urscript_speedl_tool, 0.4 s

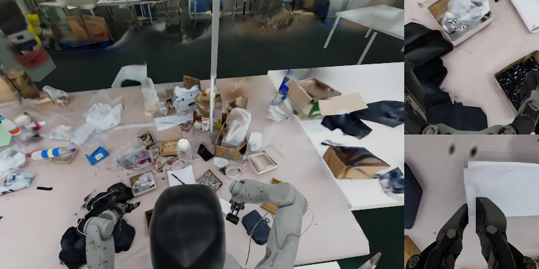R 177 1212 502, 0 100 0, -87 0 49, 9. L -433 1040 482, 14 61 78, 98 2 -19, 120. Camera 1230, -2 73 68, 100 3 0

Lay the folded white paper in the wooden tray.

speedl(in_tool([-0.033, -0.050, -0.121, -0.02, 0.01, 0.66]), a=5) # right
rq_move(255) # right
speedl(in_tool([0.000, 0.000, 0.000, 0.00, 0.00, 0.00]), a=5) # left
rq_move(0) # left
